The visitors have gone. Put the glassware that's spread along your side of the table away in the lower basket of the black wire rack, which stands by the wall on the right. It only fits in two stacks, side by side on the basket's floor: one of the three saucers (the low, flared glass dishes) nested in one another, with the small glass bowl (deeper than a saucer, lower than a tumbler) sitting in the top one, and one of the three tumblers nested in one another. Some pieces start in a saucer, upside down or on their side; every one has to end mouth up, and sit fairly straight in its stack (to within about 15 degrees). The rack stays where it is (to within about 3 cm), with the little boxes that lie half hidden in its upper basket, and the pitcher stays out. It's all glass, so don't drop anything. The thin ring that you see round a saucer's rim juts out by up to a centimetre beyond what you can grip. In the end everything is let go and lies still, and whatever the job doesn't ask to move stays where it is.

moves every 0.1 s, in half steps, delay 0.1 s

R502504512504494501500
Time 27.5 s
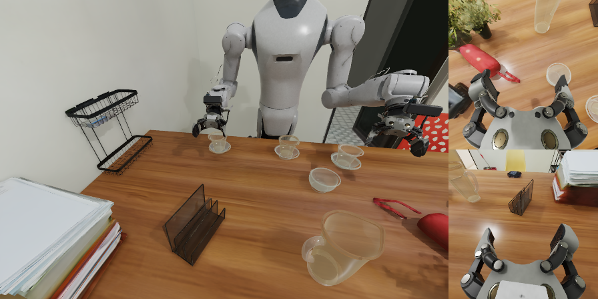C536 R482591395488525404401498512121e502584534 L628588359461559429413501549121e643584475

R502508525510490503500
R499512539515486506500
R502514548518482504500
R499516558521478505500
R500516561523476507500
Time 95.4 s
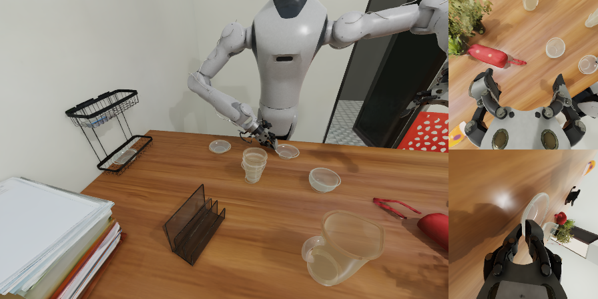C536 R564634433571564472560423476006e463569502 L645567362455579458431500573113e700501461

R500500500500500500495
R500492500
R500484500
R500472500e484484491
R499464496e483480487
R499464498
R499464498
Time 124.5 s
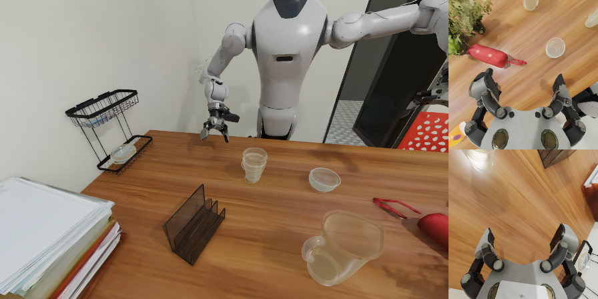C536 R489613416500572430418460459120e475571537 L645567362455579458431500573113e700501461

R574514512494494489500
R576514512496494489500
R573514511495492487500
R573514504494492487500
R571516503495494487500
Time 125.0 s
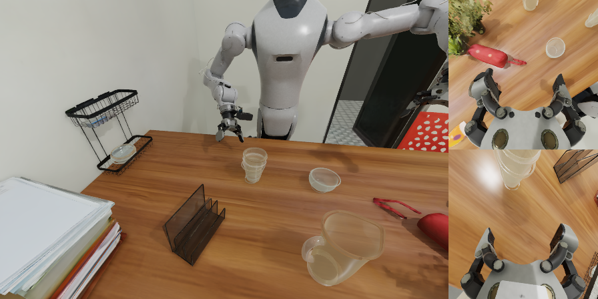C536 R506615418510567427417465457120e480573540 L645567362455579458431500573113e700501461

R574516500495492485500
R573514496493492486500
R571514492494492487500
R572512488493492486500
R570510482492492484500
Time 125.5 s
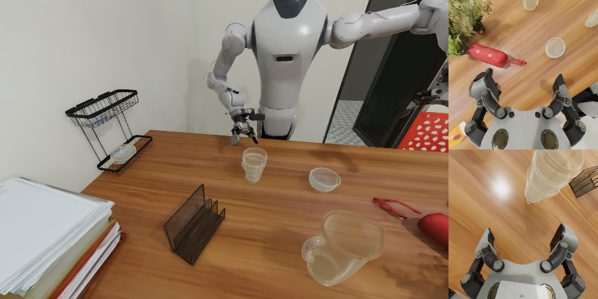C536 R526619417524560424416473452120e487576540 L645567362455579458431500573113e700501461

R569510480493492486500
R568510476493492486500
R569508474492490484500
R565508469492490484500
R564508465492490484500
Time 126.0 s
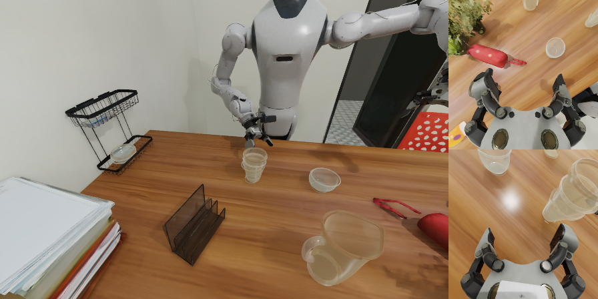C536 R543621411538550422417481448120e493581535 L645567362455579458431500573113e700501461

R563508463492492484500
R561508462490492484500
R560506460490490482500
R559508456492490484500
R558506454492490484500
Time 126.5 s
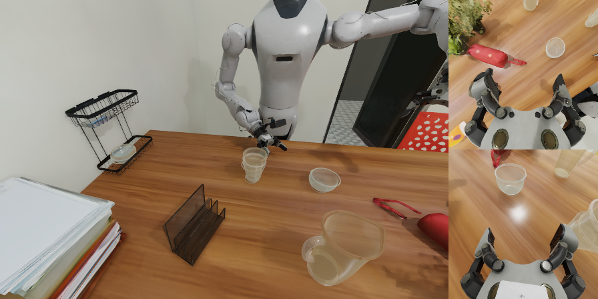C536 R558623403550538422419488443120e499586526 L645567362455579458431500573113e700501461

R558504454490490482500
R556506453490490484500
R555506456493490486500
R534502469496494489500
R529502475497496491500
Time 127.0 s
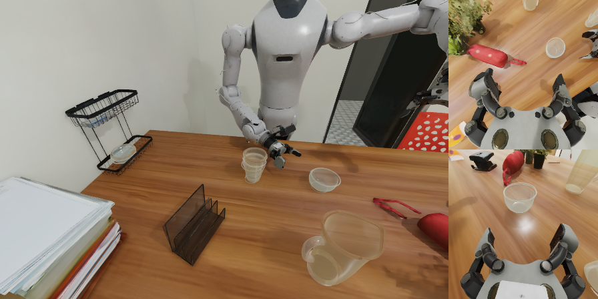C536 R573624392562523425423496436120e506589511 L645567362455579458431500573113e700501461

R531504474495494491500
R532502476495494491500
R523502480496496495500
R520502485497496497500
R516500486499498496500
